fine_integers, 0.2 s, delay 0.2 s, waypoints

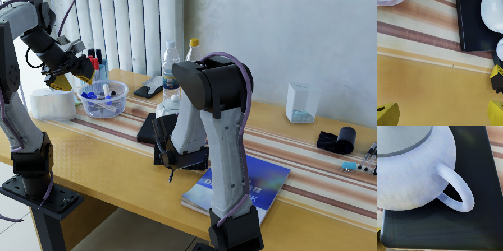R 297 16 16, 79 28 -55, 34 -94 1, 92. L 230 304 200, 44 -26 -86, 18 -91 38, 70. Camera -480 -401 639, 76 39 -51, 46 -89 1
29660,1573,1576,-25935,-4550,-14095,9192,23018,30446,19995,27137,3805,5951,7038

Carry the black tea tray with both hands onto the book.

24229,3359,2674,-23227,-8403,-11974,5067,21527,29477,12107,23377,6248,5002,5330
